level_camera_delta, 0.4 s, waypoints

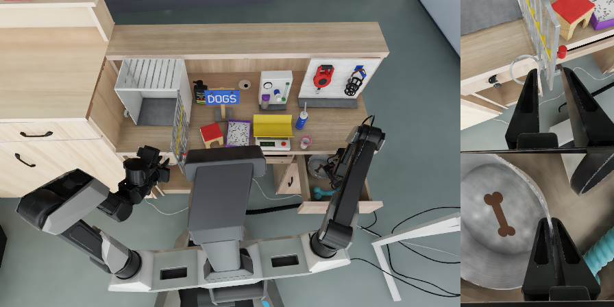R 432 1076 440, 11 94 32, 49 23 -84, 2. L -235 765 375, 22 49 84, 95 7 -29, 21. Camera 997, -1 89 46, 100 2 0

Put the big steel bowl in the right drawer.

R498519502499500501498 L500500500500500500501
